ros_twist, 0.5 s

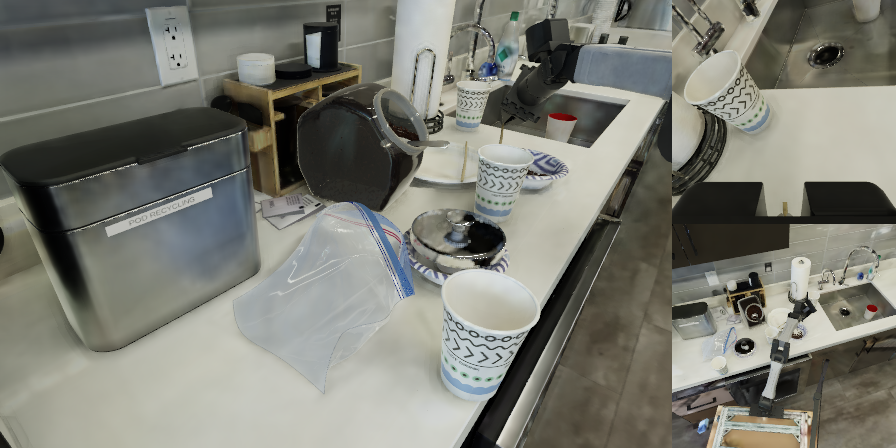R 641 -189 83, 71 -46 -53, -69 -61 -40, 2. Camera 1 567 384, 75 -39 -53, -46 -89 1

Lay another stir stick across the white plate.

twist: {linear: {x: 0.020, y: 0.056, z: -0.035}, angular: {x: 0.04, y: 0.01, z: 0.09}}
gripper: {position: 0.001}
